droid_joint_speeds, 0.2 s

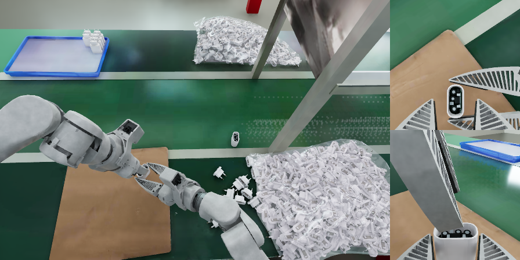R joints -69 -18 -24 -119 4 -45 31, 526 104 80, 52 73 -44, 81 -58 0, 53. L joints -14 48 82 -99 -141 71 58, 523 113 143, 22 -14 -96, -57 -82 -1, 47. Camera 246 -31 810, 52 -6 -85, -5 -100 4

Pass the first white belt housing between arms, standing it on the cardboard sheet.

[0.00, 0.00, 0.00, 0.00, 0.00, 0.00, 0.00, 0.60, 0.22, -0.09, -0.11, 0.14, 0.40, 0.02, -0.24, 0.61]
